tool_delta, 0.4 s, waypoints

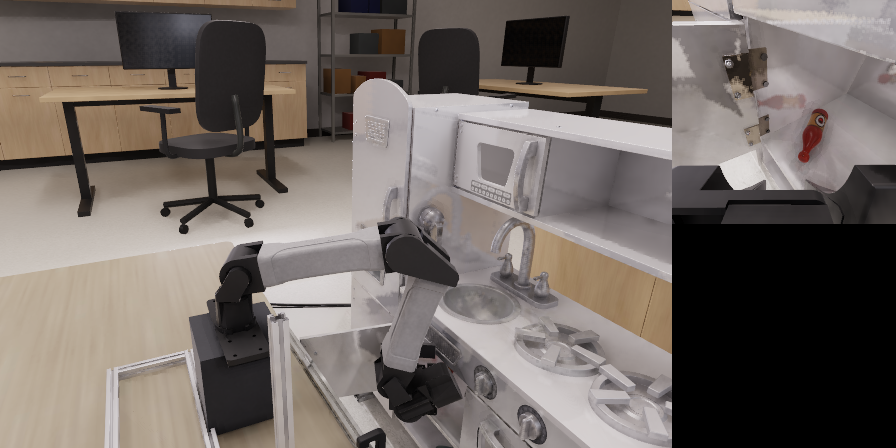R 173 712 814, 23 40 89, 97 -7 -22, 47. Camera 734, 0 35 94, 100 0 0

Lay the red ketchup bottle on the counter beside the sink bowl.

R492492511501509504499
